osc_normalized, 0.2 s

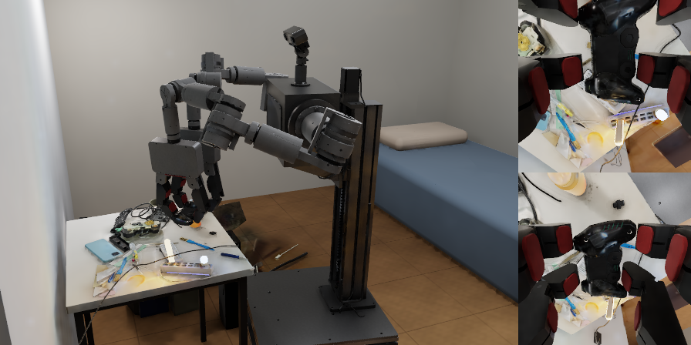R 446 -12 129, 1 7 -100, -85 52 3, 75. L 495 42 119, -7 -10 -99, -83 55 0, 54. Base. Camera 497 1649 861, -16 -93 -34, -99 17 0

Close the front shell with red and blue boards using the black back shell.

[0.023, -0.023, 0.007, 0.003, 0.010, 0.141, -0.19, -0.009, -0.001, 0.007, 0.000, 0.000, 0.142, 0.19, 0.000, 0.000, 0.000]
